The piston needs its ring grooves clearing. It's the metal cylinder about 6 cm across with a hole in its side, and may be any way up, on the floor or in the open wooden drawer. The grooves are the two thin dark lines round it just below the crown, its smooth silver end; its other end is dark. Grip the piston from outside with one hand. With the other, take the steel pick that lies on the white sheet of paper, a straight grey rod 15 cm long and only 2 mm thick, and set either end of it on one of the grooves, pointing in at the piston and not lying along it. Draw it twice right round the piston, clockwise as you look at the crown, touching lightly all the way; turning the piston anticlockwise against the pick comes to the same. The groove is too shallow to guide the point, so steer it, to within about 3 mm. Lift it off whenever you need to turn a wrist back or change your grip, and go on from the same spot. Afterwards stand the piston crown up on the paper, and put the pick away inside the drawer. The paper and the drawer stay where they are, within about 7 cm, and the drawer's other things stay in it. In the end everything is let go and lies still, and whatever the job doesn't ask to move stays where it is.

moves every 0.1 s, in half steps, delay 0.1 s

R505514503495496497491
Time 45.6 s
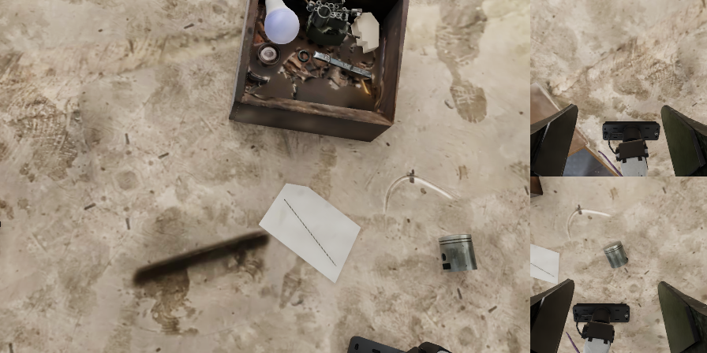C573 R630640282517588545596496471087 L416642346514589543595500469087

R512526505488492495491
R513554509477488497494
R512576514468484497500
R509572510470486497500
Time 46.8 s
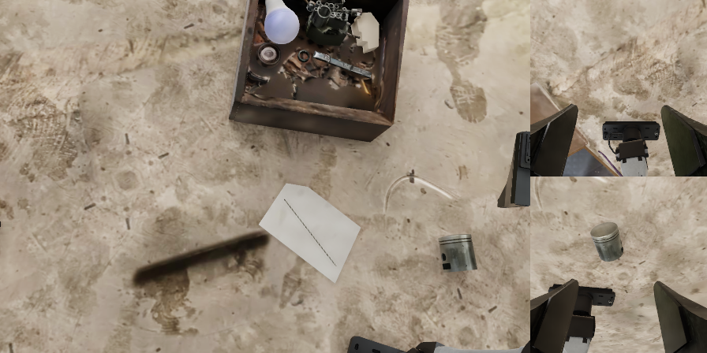C573 R630670283508599510599493489079 L416642346514589543595500469087

R492568475465482500500
R488570468461482501500
R489568464461482501500
R489562462461482501500
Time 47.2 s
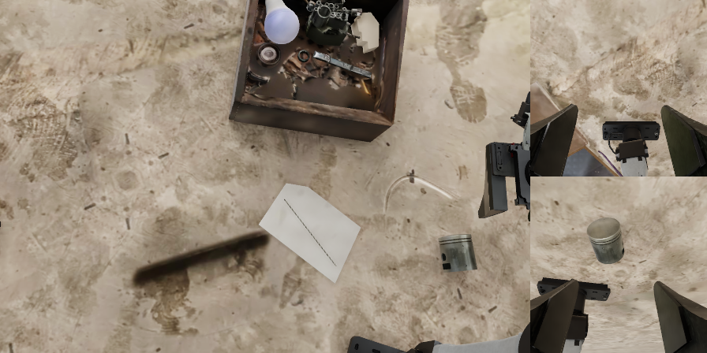C573 R629680282506600497600494497079 L416642346514589543595500469087

R490554459464484503500
R490540461467486502500
R490532461471488501500
R491526465473488500500
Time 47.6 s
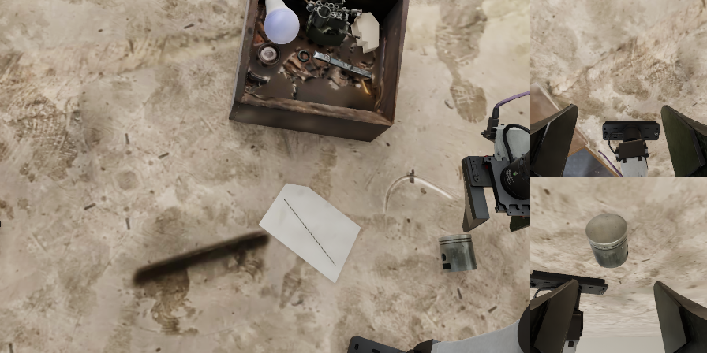C573 R627691278504598482600496504079 L416642346514589543595500469087

R492522467476488502500
R492516469478490501500
R492514469478490501500
R492512467478490501500
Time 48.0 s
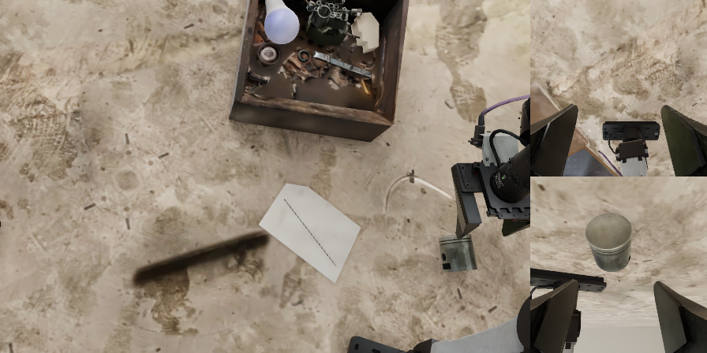C573 R627694276504597477600497507079 L416642346514589543595500469087

R489512466476492502500
R489512466476492502500
R492508469478492503500
R493502471480494503500
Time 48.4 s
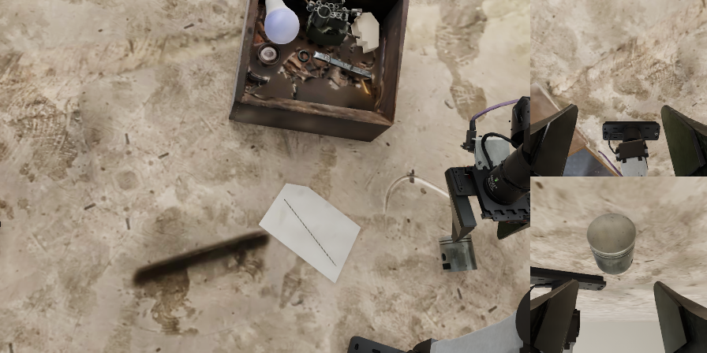C573 R626696274504596473600498508079 L416642346514589543595500469087

R495498472484494502500
R495496472484494502500
R495496472484494502500
R496496474484494502500
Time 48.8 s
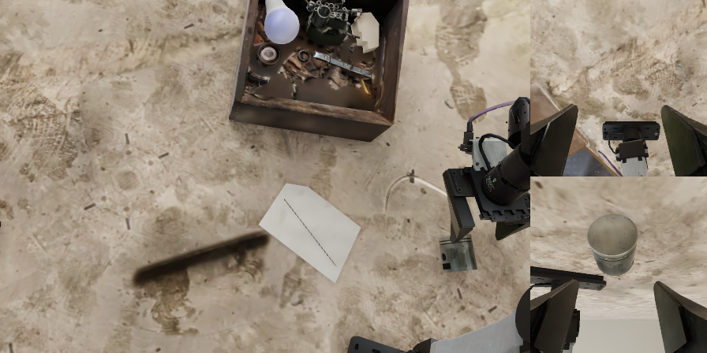C573 R626697274504596472600498509079 L416642346514589543595500469087

R496496474484494502500
R494494477486496501500
R495494481490498500500
R497494486494500501500
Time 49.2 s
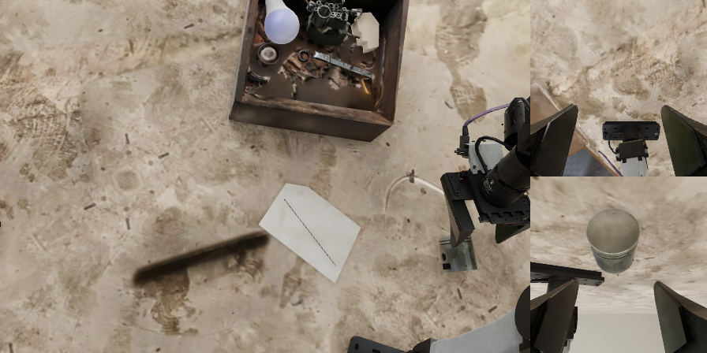C573 R625697272505595468599499511079 L416642346514589543595500469087

R498496492
R499498496
R500498500
hold
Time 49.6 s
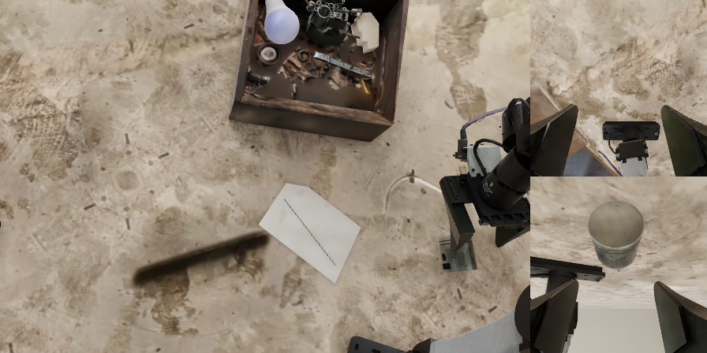C573 R625697271504594465599500512079 L416642346514589543595500469087

hold
R505518513508500498500
R510536524515500494500
R509562518513500495500
R510578514513502495500
R507576504508502498500
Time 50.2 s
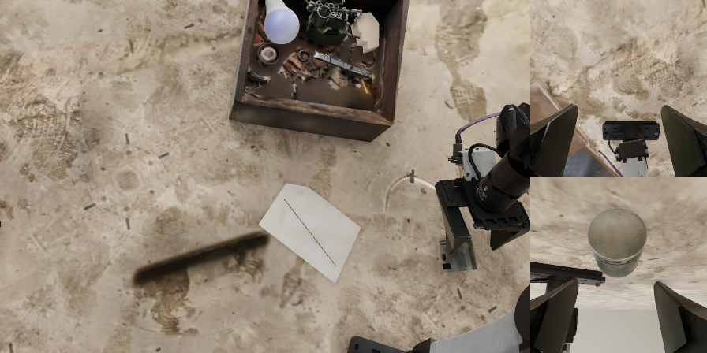C573 R625700270504594465599500512079 L416642346514589543595500469087

R506570501504502499500
R507552504
R508536508506500499500
R510522514508500498500
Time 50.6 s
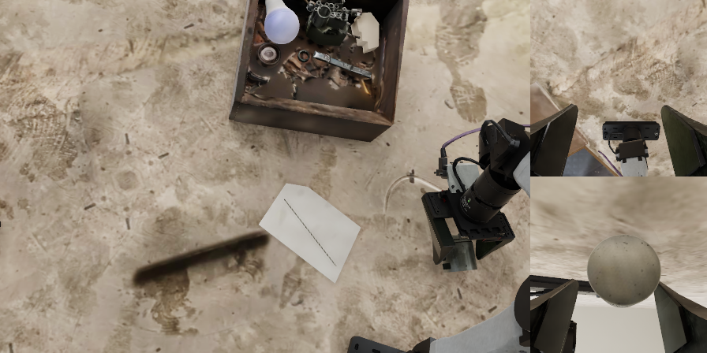C573 R624710266503593462599501512079 L416642346514589543595500469087

R510516516507502496500
R510514514507502496500
R510512514507502496500
R507512513507502496500
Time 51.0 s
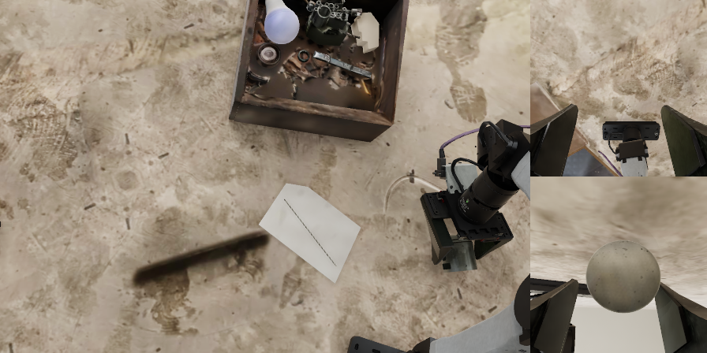C573 R624711266504593463599501513079 L416642346514589543595500469087

R507512513506502499500
R507510511
R506506507
R505502505504502499460
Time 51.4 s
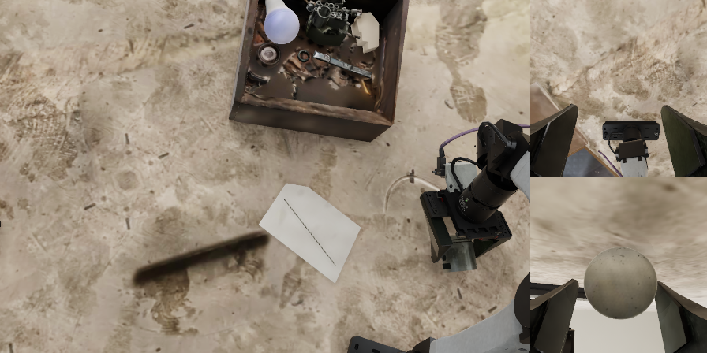C573 R624712267504593464599500512079 L416642346514589543595500469087

R503500503502502500460
R500498502502500500460
R499498502502500500460
R498498500500500500460
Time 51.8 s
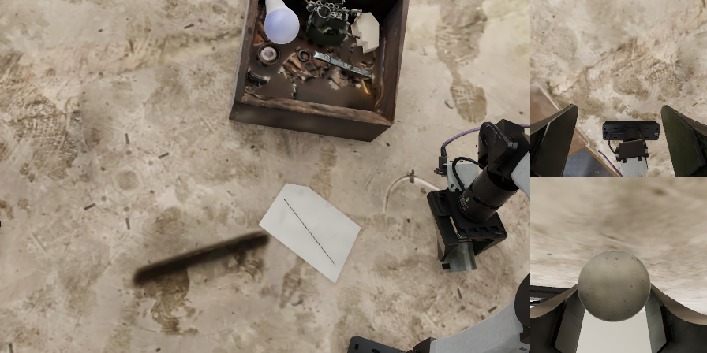C573 R625713268505594465599500512057 L416642346514589543595500469087

R498498500500500500460
R497494497
R496490493497500503490
R492474485493500504490
R490456476487500505490
R491432480491500504490
R495410489495500503490
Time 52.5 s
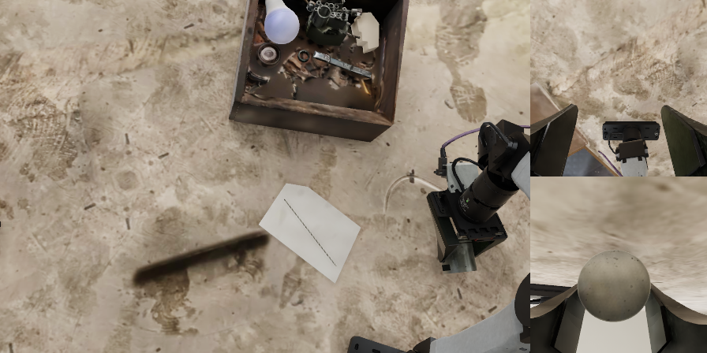C573 R625712267504593463599500512057 L416642346514589543595500469087

R499410504504500499490
R500418510508500498490
R498440500
R496456493
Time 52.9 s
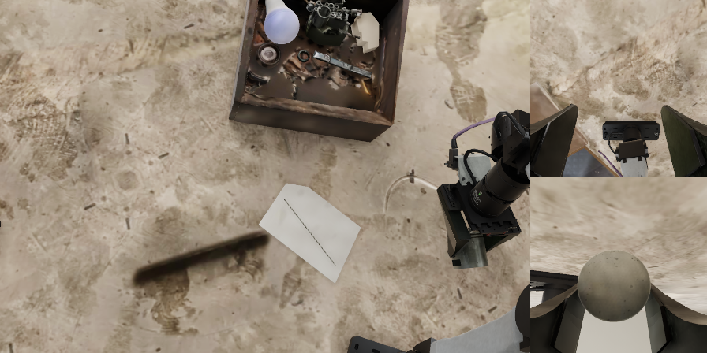C573 R625704269505594466599499512057 L416642346514589543595500469087

R493464489
R496466491
R496468493
R497468495
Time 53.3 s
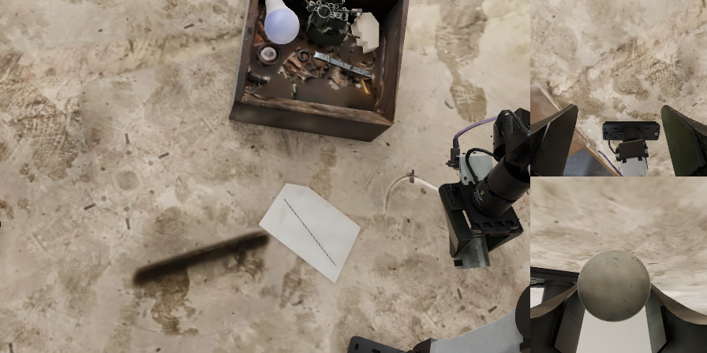C573 R625703269505594465599499512057 L416642346514589543595500469087

R497472495
R497480495
R497490495
R497498497
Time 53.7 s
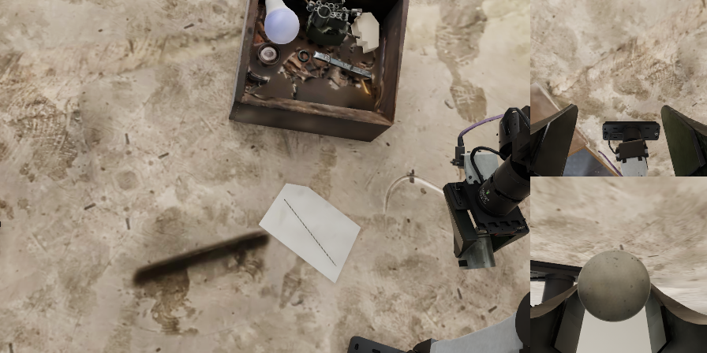C573 R625699268505594465599499512057 L416642346514589543595500469087

hold
hold
R499502502
R499502502
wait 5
L509494529512500499500
L520488557526502498500
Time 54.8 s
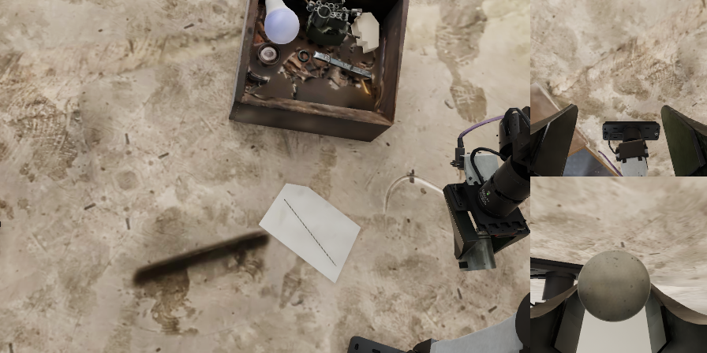C573 R625699268505593465599500512057 L416642346514589543595500469087

L521486569530502497500
L542492572534506496500
L557492573536508495500
L564494569535510493500
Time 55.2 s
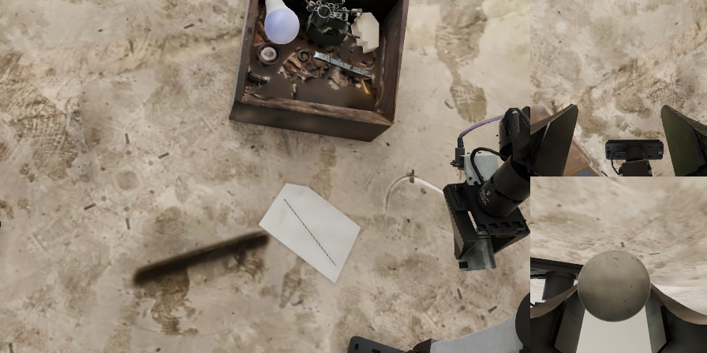C573 R625699268505593465599500512057 L419642353516584551594502467087

L571484563541510490500
L574480560542508488500
R499502502502502500490 L579478553542510488500
R488500503503506503490 L584468547544510485500
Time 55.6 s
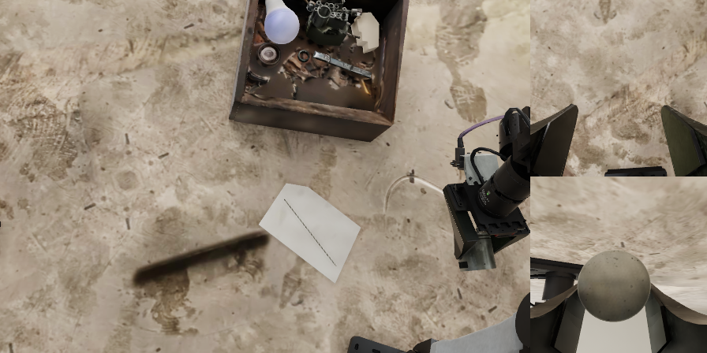C573 R625699268505593465599500512057 L432648361524577559591504458087

R478498503504512507490 L587466543545510483500
R470496503504514509490 L585462537545510481500
R452486506509520512490 L587460528544510479500
R436476509512524516490 L590456523543510475500
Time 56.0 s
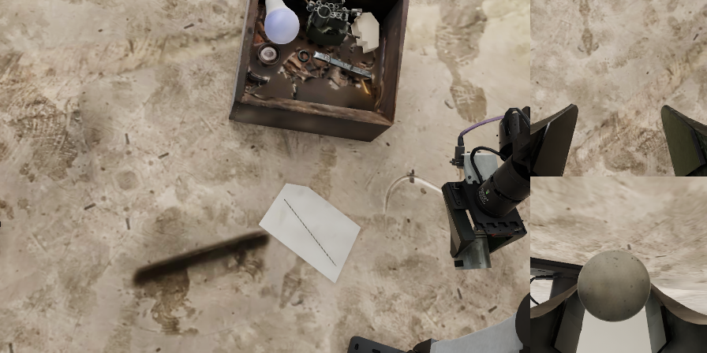C573 R623699268500594466600503508057 L445651365533568566587506451087

R427470512514526517490 L589454519541510475500
R415464513515526519490 L591450511540510472500
R408462512515526521490 L590448505542510469500
R410460512515526521490 L586446497540510470500
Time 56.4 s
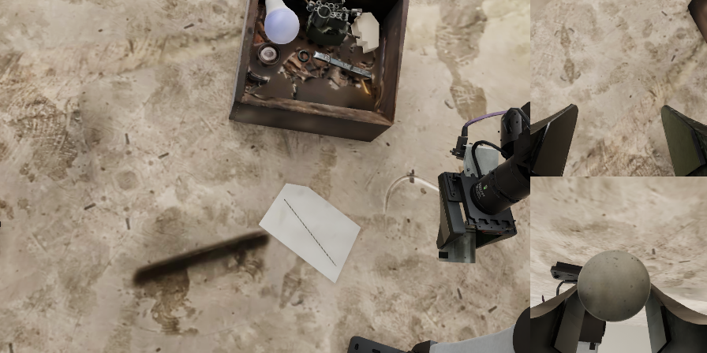C573 R614695271491597476600508498057 L459653366544557570582506444087

R408460512516526523490 L586440491539512468500
R407460515516528523490 L587436485538512464500
R409464514514528523490 L582438480537512464500
R407464517516528523490 L577436471536512460500
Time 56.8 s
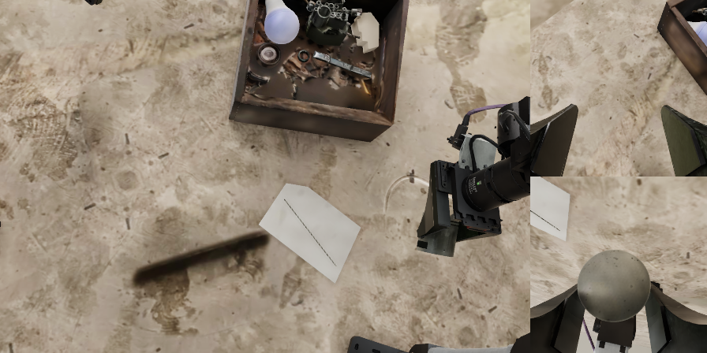C573 R602689274482598488598517489057 L473654362555545570577505436087

R406464521516530525490 L576432465535512458500
R411466524518528522490 L569432462531510459500
R411468530520530524490 L567426455531512457500
R410468535523530525490 L562426450530512454500
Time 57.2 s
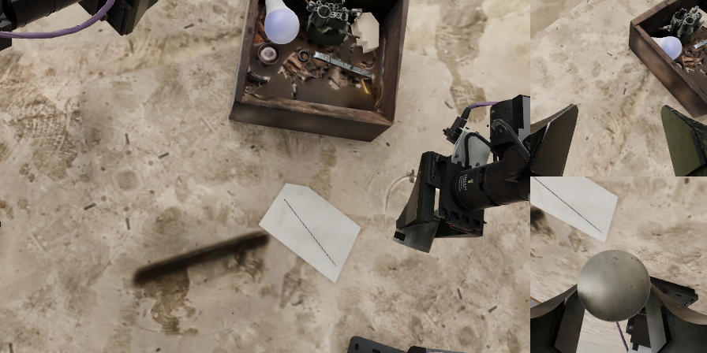C573 R590682276474596499595526480057 L485655355566532568571503430087

R412472536523528525490 L553428448526512456500
R411468540525528525490 L550426442525512453500
R408466545527530526490 L546422435525512451500
R414466546529528524490 L538424435522512454500
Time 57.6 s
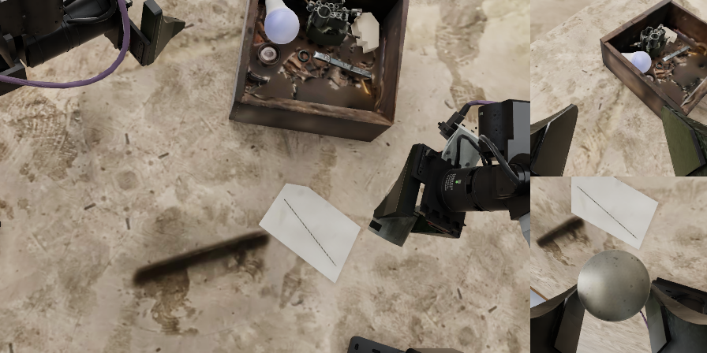C573 R580677278468594511590534473057 L493655346574520564565500424087

R413462546529528526490 L530422431519512452500
R410458553531530527490 L524418430518512448500
R414458554531528527490 L518424430517512451500
R415454556533528527490 L510424425514514449500
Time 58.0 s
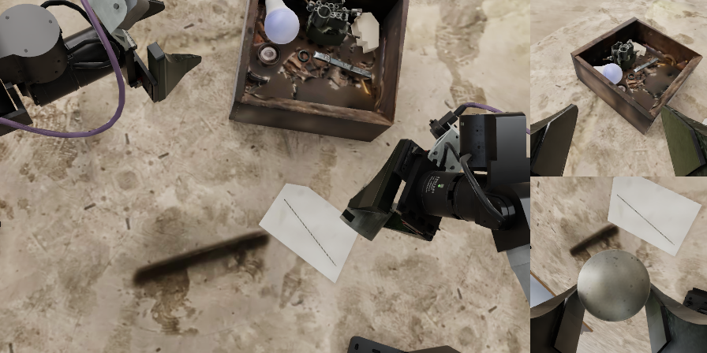C573 R566671280462589525583545466057 L500655333583504556556496417087

R416450560535530526490 L504422423512514448500
R420450561537530524490 L500422424512514450500
R418444561539532525490 L491420422510514448500
R417438564542534527490 L485422421507516447500
